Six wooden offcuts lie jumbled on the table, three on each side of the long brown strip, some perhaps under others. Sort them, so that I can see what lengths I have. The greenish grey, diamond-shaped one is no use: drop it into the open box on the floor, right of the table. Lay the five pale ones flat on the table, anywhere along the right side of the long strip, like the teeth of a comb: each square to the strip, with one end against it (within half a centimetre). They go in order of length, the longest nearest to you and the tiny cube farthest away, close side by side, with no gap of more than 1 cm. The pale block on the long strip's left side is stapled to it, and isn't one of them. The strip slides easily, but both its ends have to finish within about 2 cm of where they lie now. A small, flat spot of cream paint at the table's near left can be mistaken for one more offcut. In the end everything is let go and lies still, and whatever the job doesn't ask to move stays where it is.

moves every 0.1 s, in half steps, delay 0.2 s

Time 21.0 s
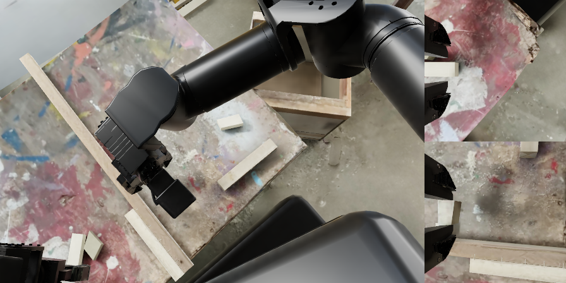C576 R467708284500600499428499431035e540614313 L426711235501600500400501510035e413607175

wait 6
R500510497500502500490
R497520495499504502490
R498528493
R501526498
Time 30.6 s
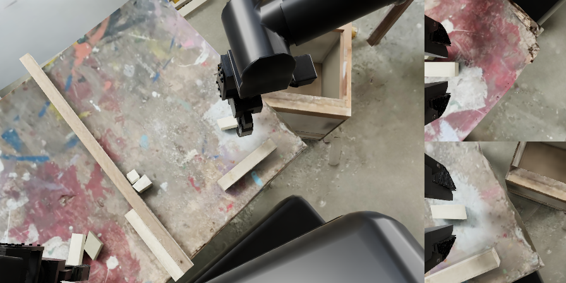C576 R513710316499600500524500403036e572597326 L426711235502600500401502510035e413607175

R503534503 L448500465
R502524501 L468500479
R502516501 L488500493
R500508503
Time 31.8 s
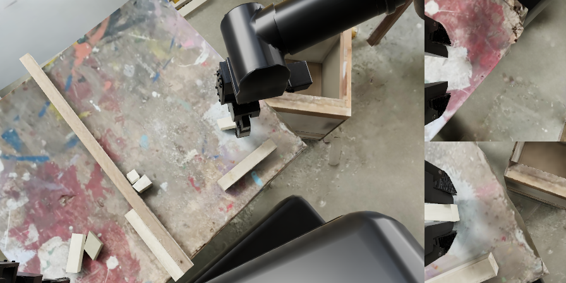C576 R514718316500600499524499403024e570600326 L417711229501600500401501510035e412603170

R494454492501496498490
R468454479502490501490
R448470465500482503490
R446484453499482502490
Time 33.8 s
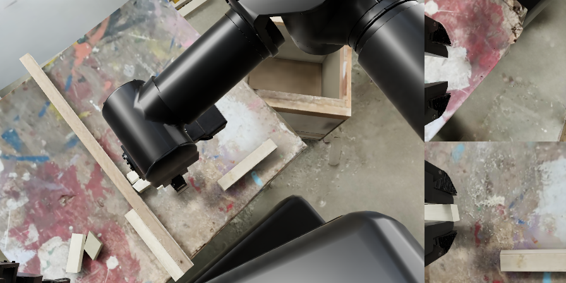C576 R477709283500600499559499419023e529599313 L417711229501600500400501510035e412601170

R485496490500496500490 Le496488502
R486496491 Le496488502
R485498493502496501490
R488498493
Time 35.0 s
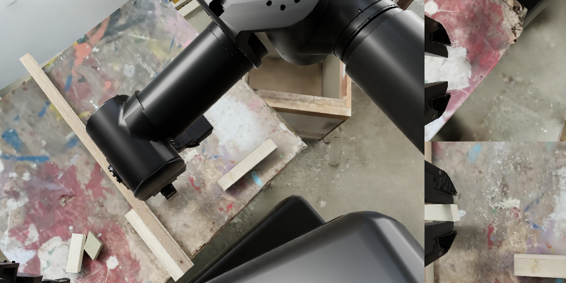C576 R472709279500600500563500422023e524599309 L417711229501600500400501510035e411600171

R498526496498494499490
R500538500 L520500514
R503544500 L540500527
R503532500 L551512532
R503516500e508524496 L545522524
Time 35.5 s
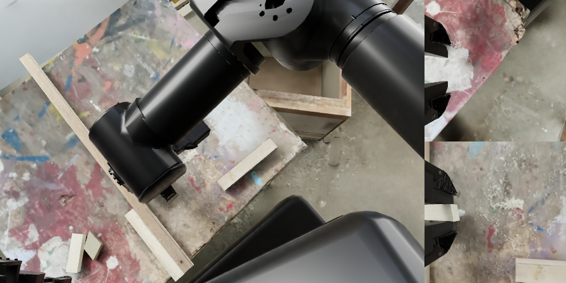C576 R471714279500600499565499424023e523601308 L419711231501600500400501509035e411600172

R499506502e508520499 L528518513
R501504496 L512522502
L501530498
L504526495
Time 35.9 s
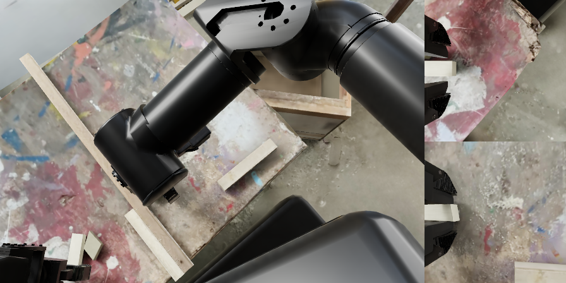C576 R472717279501600499565499424023e524605307 L426714236501600500400501510035e412604178

L504516495
L500512497
R500500500500500500514 L500508497
R500500500500500500510 L503504497
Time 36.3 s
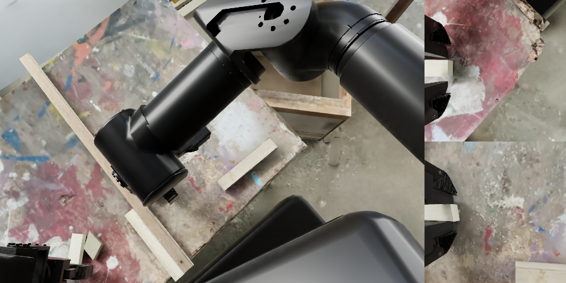C576 R472717278501600499565499424023e524605307 L426717236501600500400501510035e412605178

R500500500500500500508 L503502497
L503502497
L503502497
L503502497
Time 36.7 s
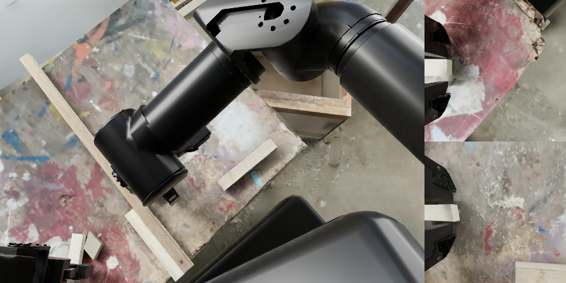C576 R472717279501600499565499424032e524605307 L425718236501600500400501510035e413605179

hold
R508500506500492500500 L501500498500500500478
R512500510500486500500 L500500500502500501478
R515500513500484500500e514496514 L500500500500498500482
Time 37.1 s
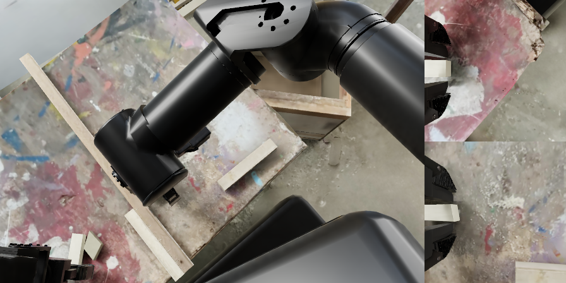C576 R472717279500600499565499424032e524605307 L426718235501600500400501510033e413606179

R514500509500484500500e515500513 L498500499500498500490
R516500503500486500500 L498500499500500500490
R516500503500486500500 L500500500500500500490
R512498507500488500500
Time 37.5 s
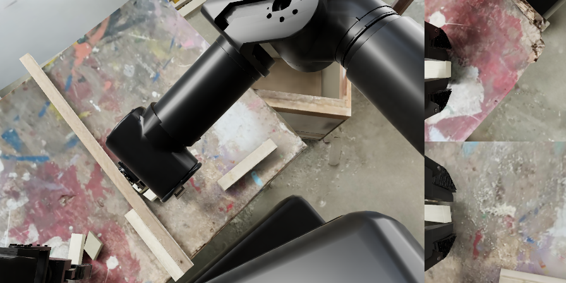C576 R474717281500600499573499431032e527604309 L426718235501600500400501509023e413606178

R506500505500494500481
R503500500500498500481
R503500500500500500484
R503500500500500500493
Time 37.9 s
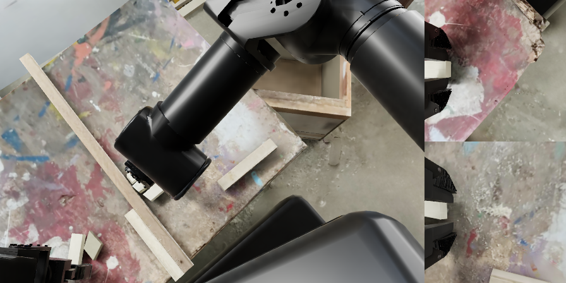C576 R475717282500600499577499436024e527602311 L426718235501600500400501509023e413606178

hold
hold
hold
hold
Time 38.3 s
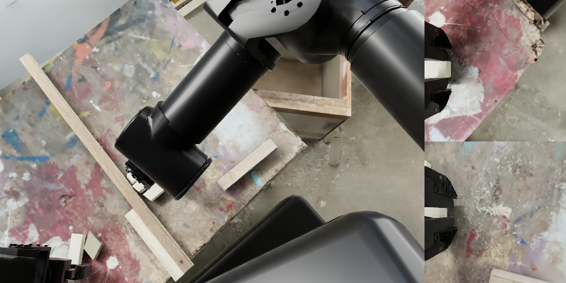C576 R476717282500600499577499436014e527602311 L426718235501600500400501509023e413605178

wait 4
R494500495 L500478500
R488500490 L500454500
R485500490 L505450512502484501490
R488500493 L512458520502470501490
R494500495 L520476519501466498490
R497500495e505518497 L520488517501464498490
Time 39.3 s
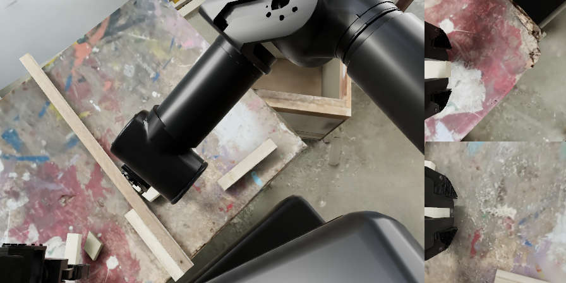C576 R474717281500600499577500436013e526602310 L427711236501600500400501502023e412604177

R503494500e513516503 L523494516501464498490
R510490500 L526494519500462500490
R512466502 L530496520500462500490
R512446505 L536496522501464498490
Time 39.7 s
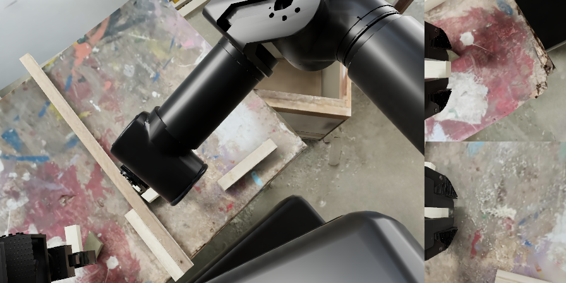C576 R474717281500600500577499436013e528604310 L431708240500600501403501476023e412605176

R530456511502504501500 L539496525501464498490
R551476516502506501500 L540496527500462497490
R567494516498506499525 L542498527500464497490
R567500513497506500525 L541498529501464498490
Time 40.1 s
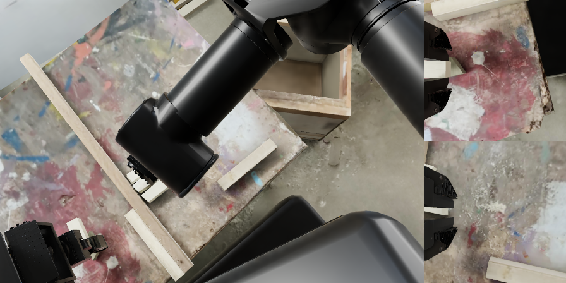C576 R480709283500600500575500434013e533600315 L437707244500600501414500450023e413607176

R568502515499506502520 L544498528501464498490
R568502515499506502508 L542496527500464500490
R568502515498506499500e553482523 L542496527501464498490e518538507
R570502516498506499500e552476522 L544496528501464498490e519540508
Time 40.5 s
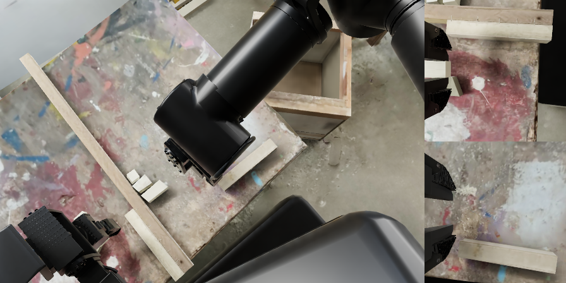C576 R494709288500600500572500431036e545600321 L444707250500600501431500428023e415612177

R567500522502504501500 L544498528501462498490
R569502520500506500500 L543496530501462498490
R568502518 L541496529501464498490
R566502521500504500500 L541496529501464498490
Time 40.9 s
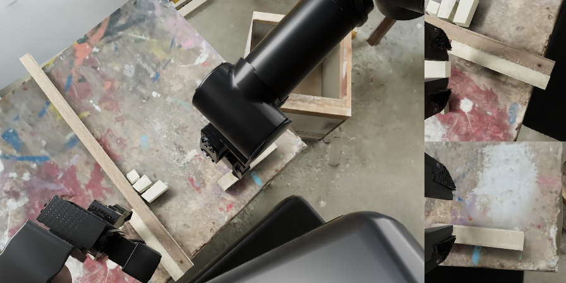C576 R508709292500600500569500427037e557597325 L452706255500600501453501412023e419619179

R571502517500506500500 L543496530501464498490
R568502518500506500500 L541496532501464498490
R567502519500506500500 L541496532501464498490
R567502519499506502500 L541496529503462500490
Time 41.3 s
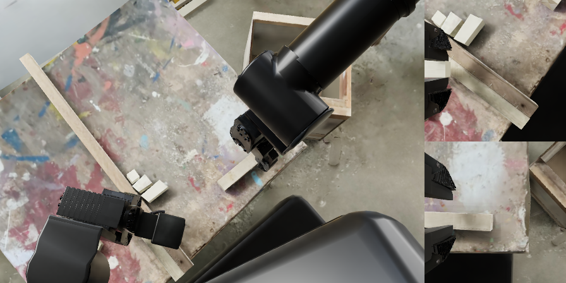C576 R522710296500600500566500425037e571595327 L459706261500600501479501402023e424626185

R542502509 L541496529502462501490
R517500498 L541496529500464500490
R497498497 L541498529501464498490e530514558
L538500529501464498490e529506563
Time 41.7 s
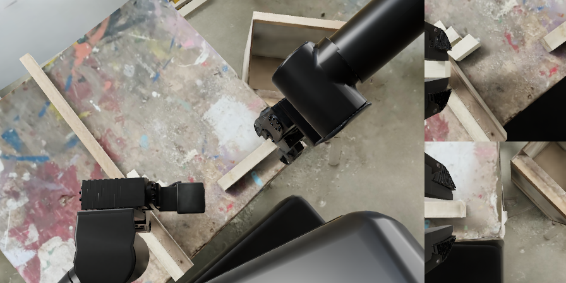C576 R533710300500600500563500422037e583592326 L466705266499600501507501400023e431633193

L536500529502464501490
L534502531502464501490
L534506528500468500490
L528510523500472500490e533502548
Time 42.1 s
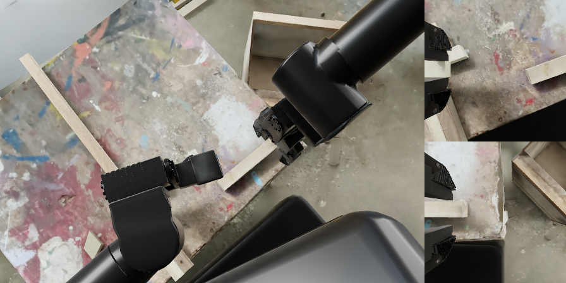C576 R532710299500600500563500423037e583592326 L473705272500600501534501406023e438636204

L523510516502476501490e525498539
L510502510502488501490
L507502511502492501490
L507506511502488501490
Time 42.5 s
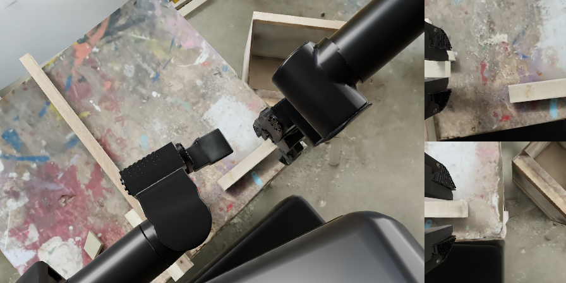C576 R532710299500600500563500423037e583592326 L479707275500600501551501414023e444637212

L511506512502488501490
L511508509500488500490
L510506510500488500490
L511506509500488500490
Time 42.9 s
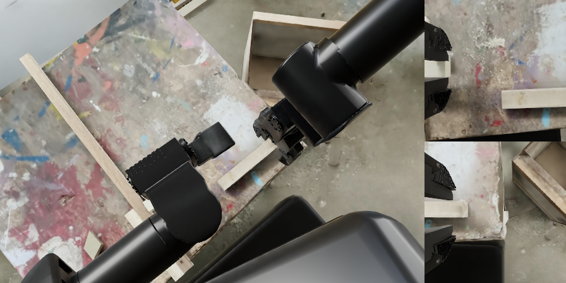C576 R532710299500600500563500423037e583592326 L480708277499600501558501419023e448638214

L508504506502494501490
L503502503
hold
hold
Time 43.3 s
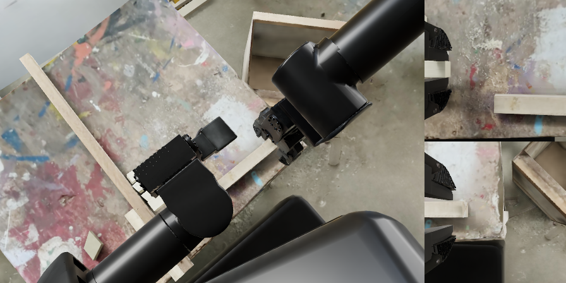C576 R532710299500600500563500423037e583592326 L482709278499600501563501422023e452640215

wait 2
L500512500
L498526499
L501530493
L498526493
L497526495
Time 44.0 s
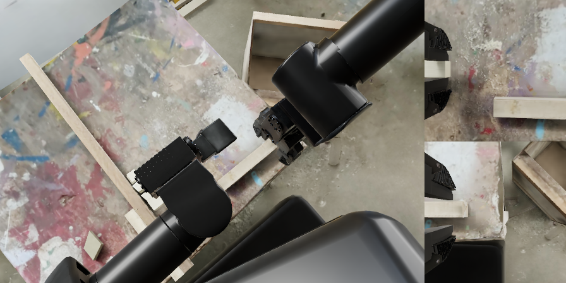C576 R532710299500600500563500423037e583592326 L481712278498600502562502422023e454642213

L495528493
L496520492
L497512495
L497508497
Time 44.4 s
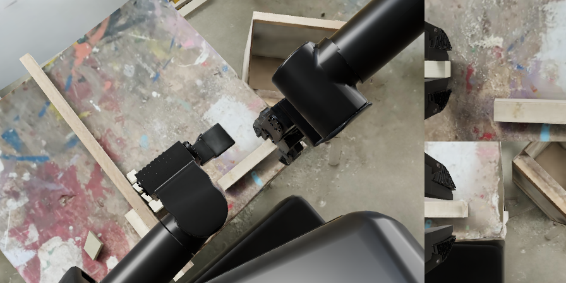C576 R532710299500600500563500423037e583592326 L481717277499600502562502422023e456645210

L498506499
hold
hold
L500502497498498499514
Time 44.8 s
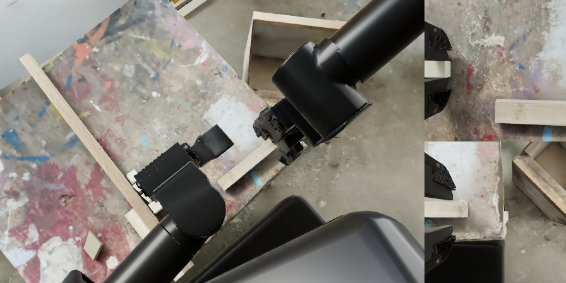C576 R532710299500600500563500423037e583592326 L481718277499600502563502422023e456645210

L500502497498498499509
L500502497500500500507
hold
hold
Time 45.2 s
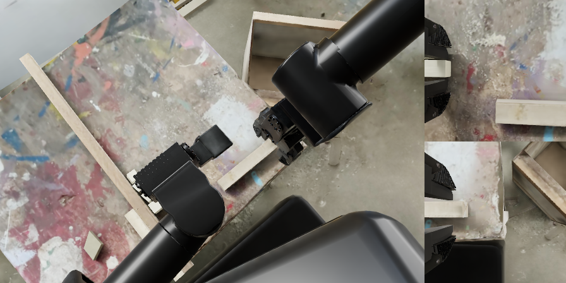C576 R532710299500600500563500423037e583592326 L481718277499600501563501422031e456645210

hold
hold
L495476496501498498500
L492452494503494497500
R480500486 L469456487508488494500
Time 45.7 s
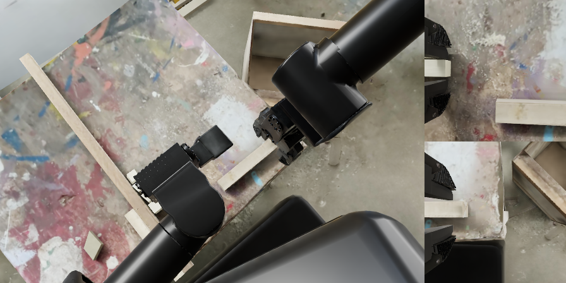C576 R532710299500600500563500423037e582592326 L481718276500600501563501423031e455645209

R459500474 L451474475513482490500
R449512471 L441492462512478489514
R455524476 L449500458510480488514
R476534485 L449500458512482489511
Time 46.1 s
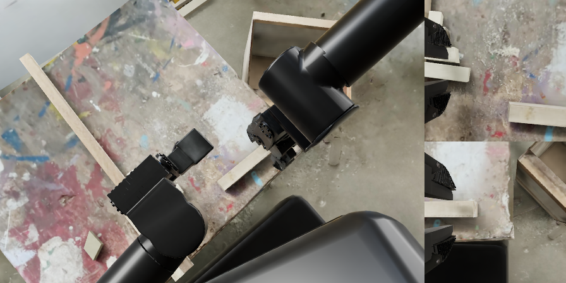C576 R527710296500600500563500423037e577595327 L474711273504600507570502429032e449644201

R493538496 L448500457512480489505
R502528501 L448502457510480490500
R505518497 L446502458510482490500e531514406
R501508498 L448502457510482490500e538512407
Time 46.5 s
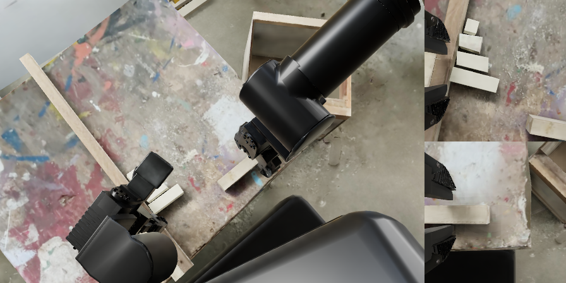C576 R523716294499600500563501423037e571600326 L463711265510598517579503439044e448647182

R503504500 L444504454510480490500
R500502500501500498478 L443502456512480492500
R500502500501500498478 L443500456514480493500
R498500499500500500482 L444502454514480493500
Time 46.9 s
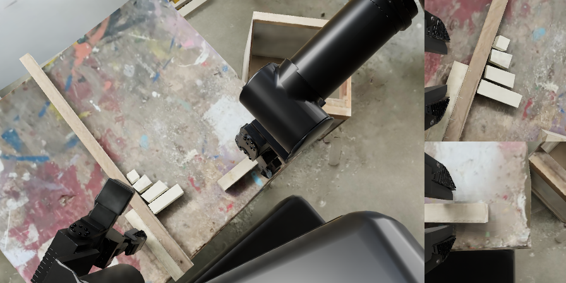C576 R523718294500600500563500423035e571601326 L452711257513596526586502449045e453649165

R500500500500500500490 L444502454511480493500
R500500500500500500490 L442502454511480493500
R500500500500500500490 L442500457512482495500
R495476496 L463500472508488496500
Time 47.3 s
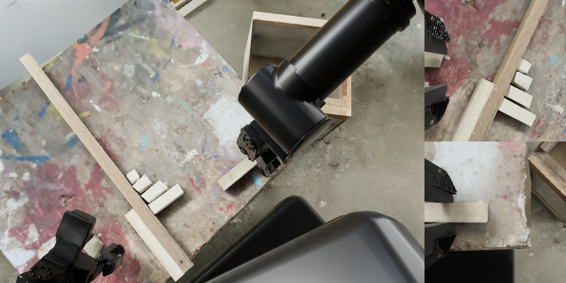C576 R523718294500600500563500423027e570601326 L441711249513592537592502461045e459647152

R489452494 L487502487
R461454484
R442470476
R435486469
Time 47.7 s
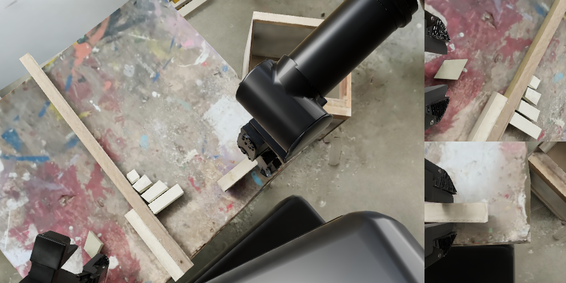C576 R522713292501600500563499422027e569600326 L435711245512590542594502467045e463646146

R436494471e429504488
R437496469e425498487
R435496475
R463498488
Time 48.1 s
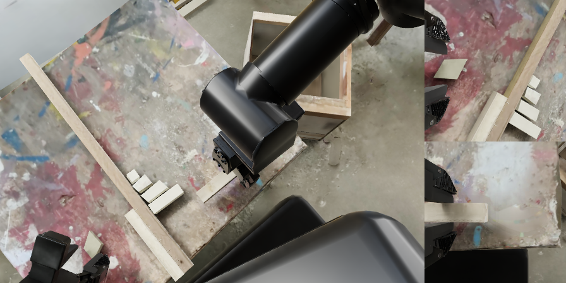C576 R510710285500600499563499423027e557601324 L435711245513590542594502467045e463646146

R466498488
R467500483
R460496480e452488486
R479498491e467480493
